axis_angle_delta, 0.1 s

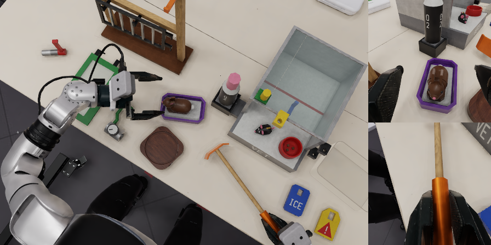R 216 -216 50, 33 78 -53, 92 -39 0, 17. L 322 142 104, 58 -77 -26, -80 -60 0, 77. Camera 145 -36 849, 20 12 -97, 52 -85 0

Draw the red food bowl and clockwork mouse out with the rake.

right position: -0.3 0.3 -1.0; rotation: -0.97 -0.08 0.23 0.3; gripper: 0.0
left position: 0.0 0.0 0.0; rotation: 0.33 -0.57 0.75 0.1; gripper: 7.6
